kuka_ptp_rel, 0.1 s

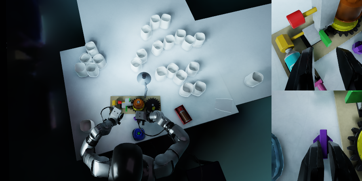R joints -52 -46 60 5 32 20 39, 274 -30 34, 7 68 -73, 100 -8 1, 10. L joints -27 41 -11 -34 -64 72 22, 299 76 95, 65 -42 -64, -54 -84 0, 30. Camera 77 -22 1150, 33 0 -94, -1 -100 0

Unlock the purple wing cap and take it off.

R: PTP_REL {A1 0.29, A2 0.09, A3 0.06, A4 -0.06, A5 -0.05, A6 0.34, A7 -0.17}
R: GRIP(30.4)
L: GRIP(30.0)
